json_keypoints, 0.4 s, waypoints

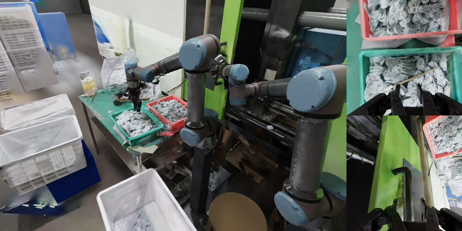R 176 411 402, 51 79 -34, -84 54 0, 50. L -234 724 148, 1 -1 -100, -12 -99 1, 38. Camera -730 -274 823, 52 65 -56, 78 -63 0
{"right": {"points": [114.9, 316.0, 442.6, 205.4, 391.7, 401.7, 147.1, 429.6, 401.8]}, "left": {"points": [-234.7, 725.1, 268.0, -237.5, 695.3, 148.2, -230.5, 753.1, 147.8]}}

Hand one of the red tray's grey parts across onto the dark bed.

{"right": {"points": [84.9, 193.9, 390.5, 153.0, 276.2, 325.6, 86.3, 291.9, 312.9]}, "left": {"points": [-234.7, 725.3, 268.1, -237.5, 695.6, 148.3, -230.6, 753.0, 147.9]}}
